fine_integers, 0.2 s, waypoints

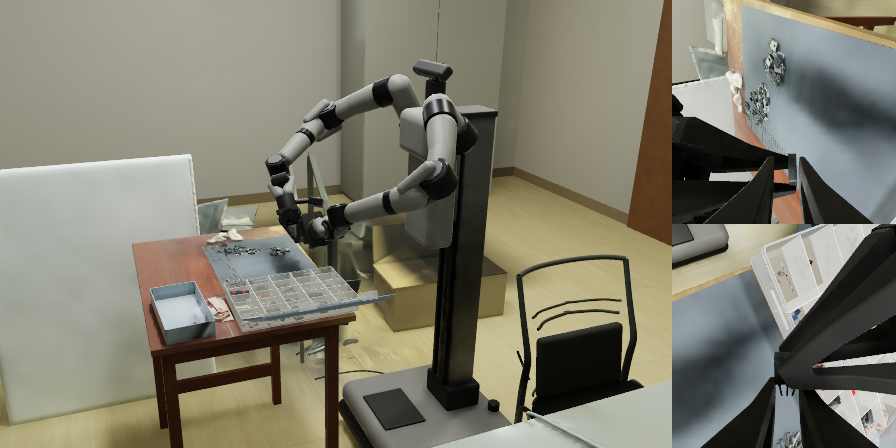R 411 -29 120, -10 56 -82, 36 79 49, 14. L 391 -14 126, 14 -81 -57, -9 56 -82, 16. Camera 911 1702 823, -32 -88 -34, -94 34 0
41121,-2946,11963,-4775,-27828,-8259,1441,39067,-1400,12614,-2293,26979,-14185,1566

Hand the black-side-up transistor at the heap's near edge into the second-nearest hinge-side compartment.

41277,-2984,12131,-4761,-27875,-8306,906,38978,-1749,12141,-2382,27053,-14161,1610
